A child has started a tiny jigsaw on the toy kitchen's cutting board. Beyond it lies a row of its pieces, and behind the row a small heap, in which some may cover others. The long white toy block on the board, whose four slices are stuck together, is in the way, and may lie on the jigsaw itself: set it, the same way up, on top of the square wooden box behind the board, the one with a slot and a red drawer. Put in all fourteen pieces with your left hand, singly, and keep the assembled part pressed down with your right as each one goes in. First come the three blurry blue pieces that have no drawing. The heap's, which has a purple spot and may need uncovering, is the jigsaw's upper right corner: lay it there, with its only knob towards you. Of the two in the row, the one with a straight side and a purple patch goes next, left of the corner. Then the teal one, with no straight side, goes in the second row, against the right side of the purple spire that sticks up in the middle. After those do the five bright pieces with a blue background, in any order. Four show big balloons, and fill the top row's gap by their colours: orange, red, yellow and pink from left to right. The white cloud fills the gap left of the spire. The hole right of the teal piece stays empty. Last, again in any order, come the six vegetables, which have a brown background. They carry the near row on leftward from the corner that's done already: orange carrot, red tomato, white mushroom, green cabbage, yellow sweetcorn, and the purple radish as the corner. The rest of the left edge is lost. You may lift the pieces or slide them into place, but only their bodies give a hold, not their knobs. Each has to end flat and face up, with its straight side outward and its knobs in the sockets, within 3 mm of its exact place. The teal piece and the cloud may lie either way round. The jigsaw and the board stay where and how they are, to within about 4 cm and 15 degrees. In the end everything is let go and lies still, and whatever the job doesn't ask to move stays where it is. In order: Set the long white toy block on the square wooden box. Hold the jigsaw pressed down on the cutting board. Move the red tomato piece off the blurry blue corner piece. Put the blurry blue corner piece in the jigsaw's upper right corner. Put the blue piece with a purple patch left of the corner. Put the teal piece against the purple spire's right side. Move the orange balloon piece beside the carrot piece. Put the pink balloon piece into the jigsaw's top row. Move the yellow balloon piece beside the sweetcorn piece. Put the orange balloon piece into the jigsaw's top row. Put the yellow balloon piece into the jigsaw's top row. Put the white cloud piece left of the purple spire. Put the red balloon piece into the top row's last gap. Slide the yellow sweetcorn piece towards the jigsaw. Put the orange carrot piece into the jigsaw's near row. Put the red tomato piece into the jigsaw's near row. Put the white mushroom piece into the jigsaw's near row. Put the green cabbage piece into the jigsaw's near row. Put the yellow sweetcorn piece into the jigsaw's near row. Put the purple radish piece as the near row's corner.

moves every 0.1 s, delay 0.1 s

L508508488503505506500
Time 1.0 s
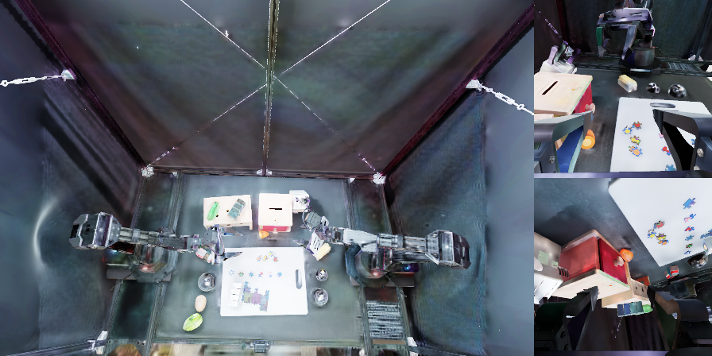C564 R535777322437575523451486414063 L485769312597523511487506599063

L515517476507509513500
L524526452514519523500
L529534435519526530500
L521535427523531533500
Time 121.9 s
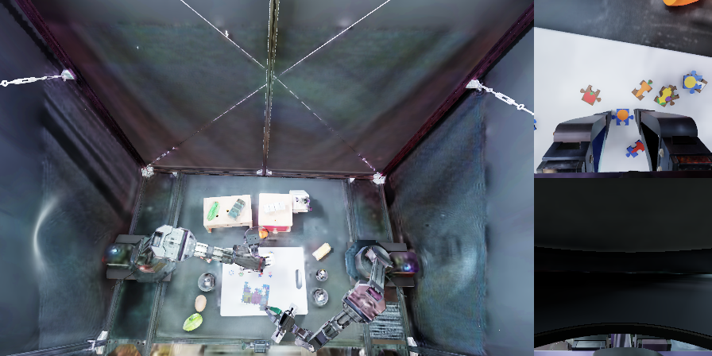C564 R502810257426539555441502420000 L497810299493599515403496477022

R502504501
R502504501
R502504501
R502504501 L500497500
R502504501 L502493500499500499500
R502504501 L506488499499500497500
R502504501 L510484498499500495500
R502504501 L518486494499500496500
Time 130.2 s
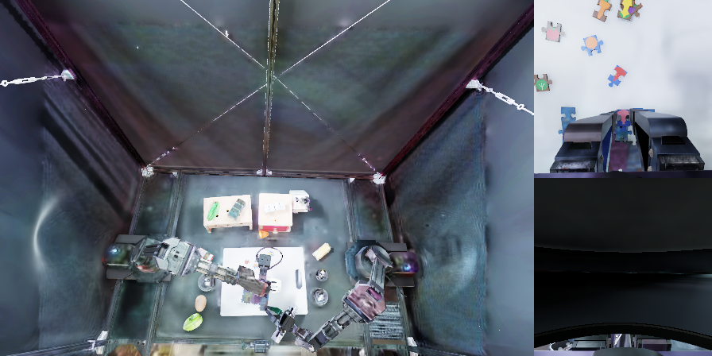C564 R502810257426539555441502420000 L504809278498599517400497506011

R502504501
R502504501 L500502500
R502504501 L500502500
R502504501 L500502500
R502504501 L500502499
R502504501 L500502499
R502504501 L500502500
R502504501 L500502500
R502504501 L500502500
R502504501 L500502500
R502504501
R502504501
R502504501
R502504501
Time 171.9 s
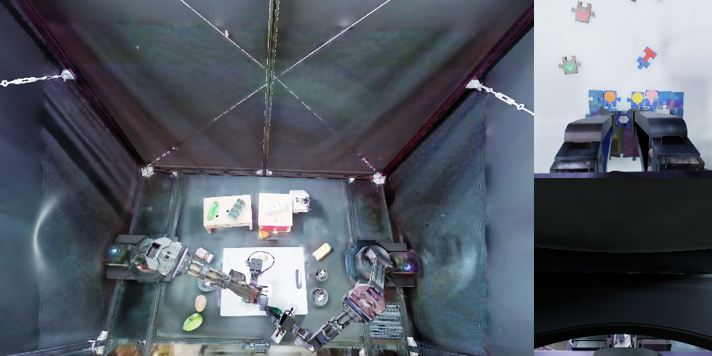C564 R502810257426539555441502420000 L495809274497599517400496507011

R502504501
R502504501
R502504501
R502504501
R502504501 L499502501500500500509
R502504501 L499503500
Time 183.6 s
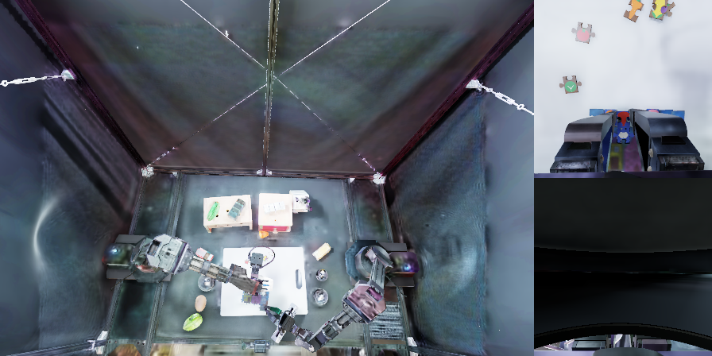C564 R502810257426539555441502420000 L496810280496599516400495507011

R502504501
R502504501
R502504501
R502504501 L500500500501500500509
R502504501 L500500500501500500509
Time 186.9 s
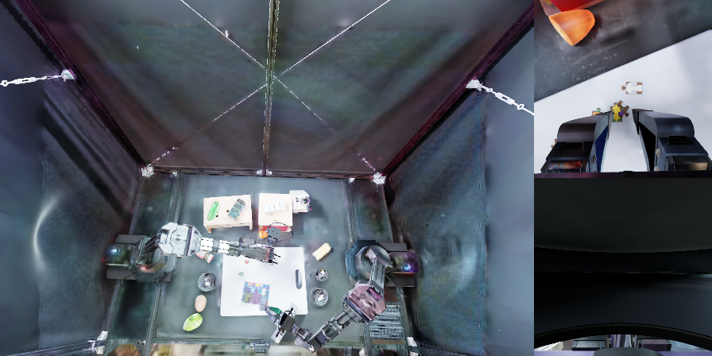C564 R502810257426539555441502420000 L510807306504599516405499532019

R502504501 L498502503
R502504501 L499501501
R502504501
R502504501
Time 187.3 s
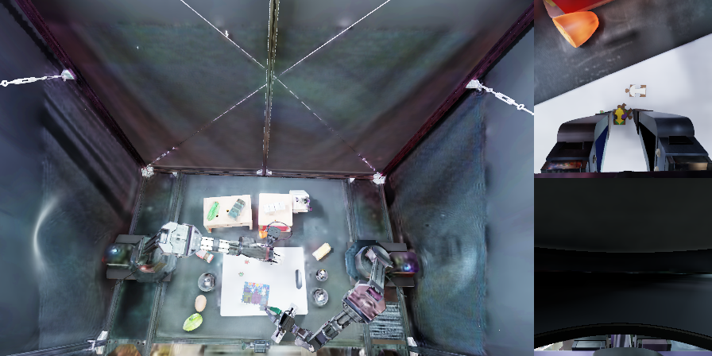C564 R502810257426539555441502420000 L509808307504599516405498532019

R502504501 L499503501500500501500
R502504501 L497506501500500502500
R502504501 L497506500
R502504501 L498506500
R502504501 L498506500500500502500
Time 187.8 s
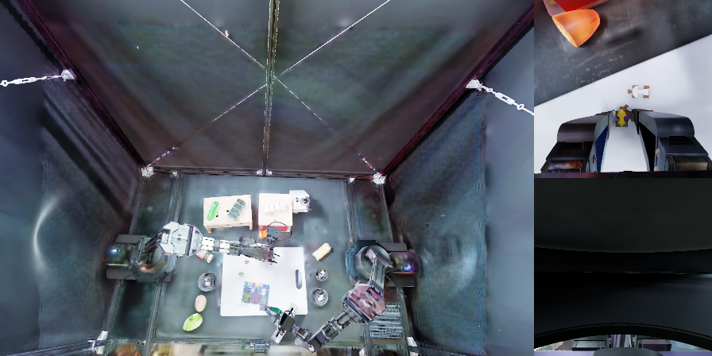C564 R502810257426539555441502420000 L509810307502599516405497532019

R502504501 L498506500
R502504501 L499503499
R502504501
R502504501 L499502500
R502504501 L499502500
R502504501
R502504501 L499502499
R502504501
R502504501
R502504501 L499502500500500501489
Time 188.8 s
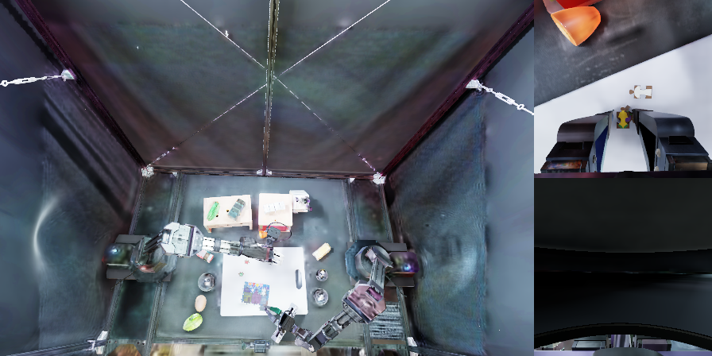C564 R502810257426539555441502420000 L508811307501599516405496532019

R502504501 L499502500500500501489
R502504501 L499502499500500501494
R502504501 L500502499
R502504501 L499502500
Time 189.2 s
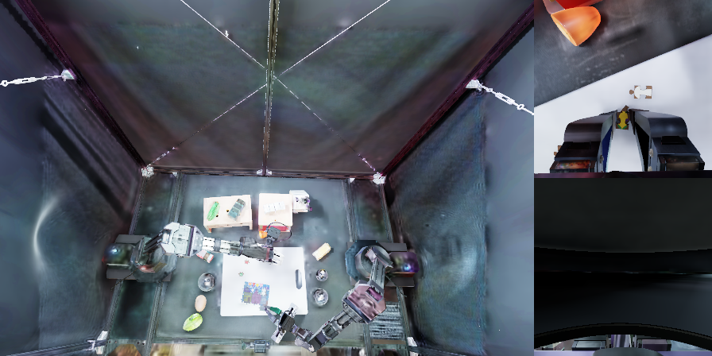C564 R502810257426539555441502420000 L508811307501599516405496532011

R502504501 L499502499
R502504501 L499502499
R502504501 L499502500
R502504501 L499502500
R502504501 L499502500
R502504501 L499502499
R502504501 L499502500
R502504501 L499502500
R502504501 L499502500
R502504501 L500498500
R502504501 L502495500500500499500
R502504501 L504490499500500497500
R502504501 L505484500500500496500
R502504501 L507480494500497495500
R502504501 L508475488499495494500
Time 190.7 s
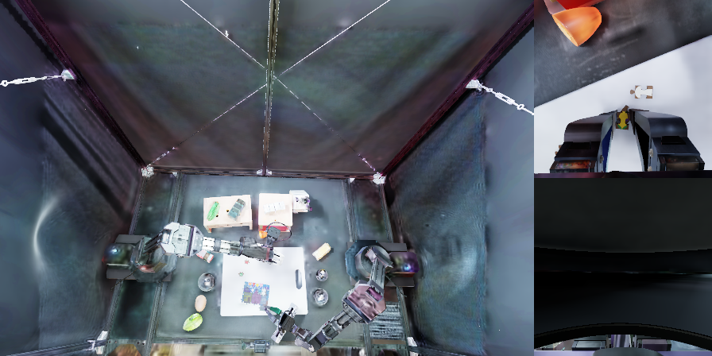C564 R502810257426539555441502420000 L508810307501599516405496532011

R502504501 L507481473499490495500
R502504501 L507487460499486496500
R502504501 L504494460499489498500
R502504501 L499502469500493500500
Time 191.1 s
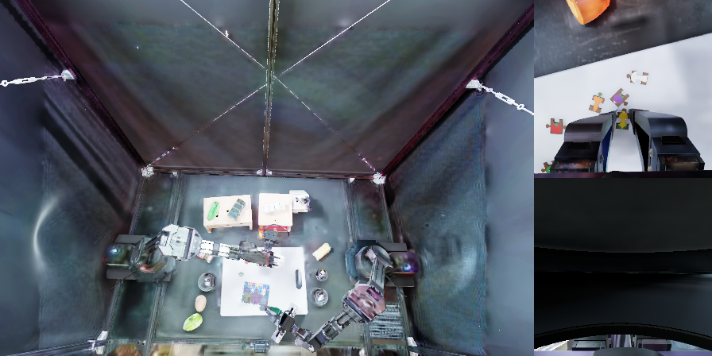C564 R502810257426539555441502420000 L508808300501599516402498517011

R502504501 L497505484500496501500
R502504501 L498504494500499501500
R502504501 L499502496
R502504501 L498501496500500501500
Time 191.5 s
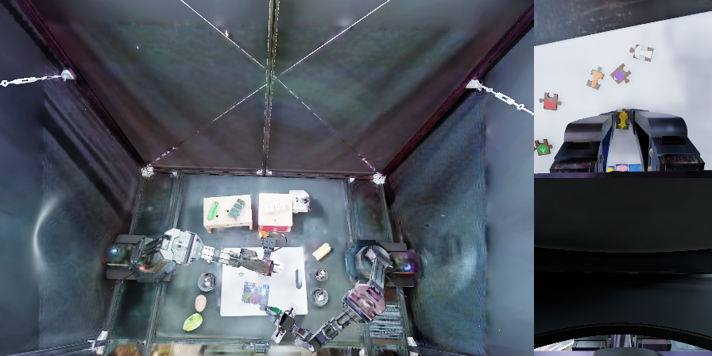C564 R502810257426539555441502420000 L507810296498599516401496513011

R502504501 L499500496
R502504501 L499499496
R502504501 L500498495
R502504501 L500497495
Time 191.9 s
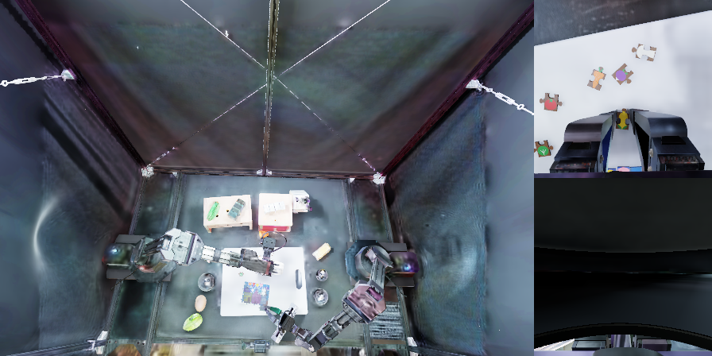C564 R502810257426539555441502420000 L507811296497599517401495512011

R502504501 L500497495
R502504501 L501497495
R502504501 L501497497
R502504501 L501497497
R502504501 L501498497
R502504501 L501498498
R502504501 L502498499
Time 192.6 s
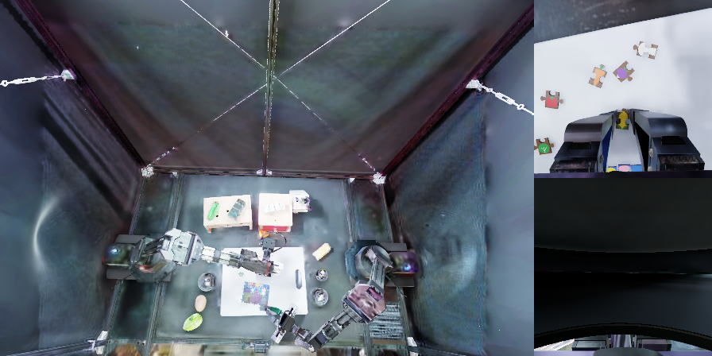C564 R502810257426539555441502420000 L506811295497599516401495512011

R502504501 L502498500
R502504501 L502498500
R502504501 L501498500
R502504501 L501498500
R502504501 L501498500
R502504501 L501498500
R502504501 L501498500
R502504501 L501498500
R502504501 L501499500
R502504501
R502504501
R502504501
R502504501
R502504501
R502504501 L501499500500500500510
R502504501 L500500500500500500510
R502504501 L500500500500500500507
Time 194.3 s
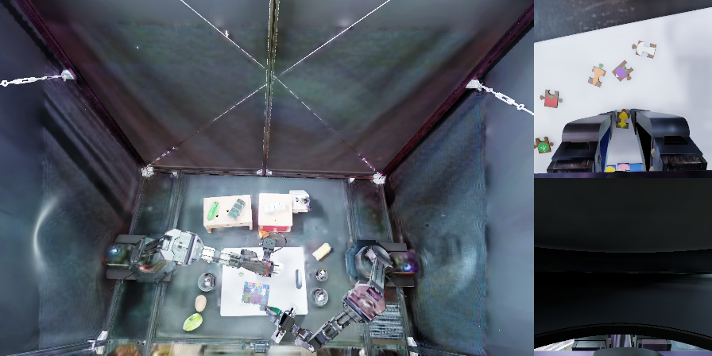C564 R502810257426539555441502420000 L507810295497599516401495512016

R502504501
R502504501
R502504501
R502504501
R502504501
R502504501
R502504501 L501497500
R502504501 L502493500500500498500
R502504501 L503488500500501497500
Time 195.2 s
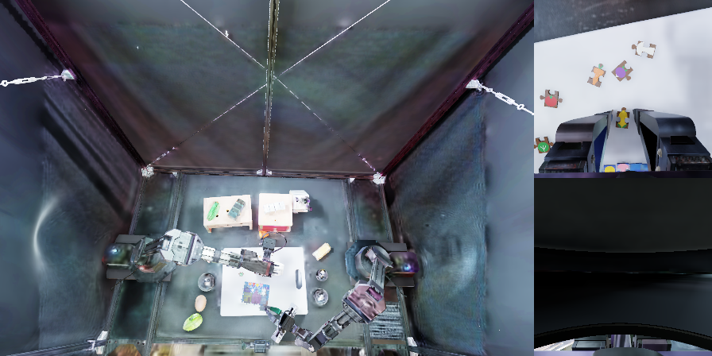C564 R502810257426539555441502420000 L507810295498599516401495512020

R502504501 L504485500500503496500
R502504501 L502490500500511498500
R502504501 L500495501500519499500
R502504501 L497500503501530501500
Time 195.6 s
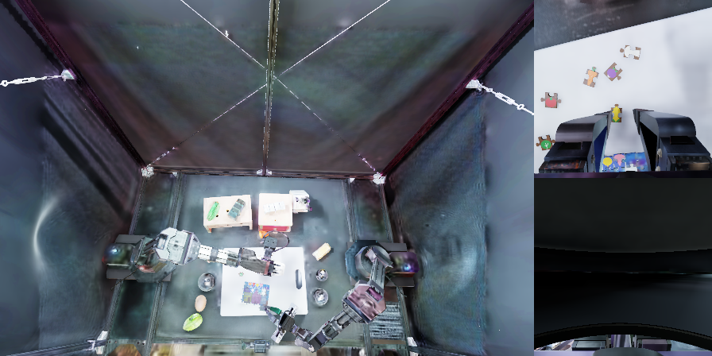C564 R502810257426539555441502420000 L509805295503599516402500521020

R502504501 L496502504502538501500
R502504501 L496503507502547501500
R502504501 L497503509502552501500
R502504501 L497502512502554500500
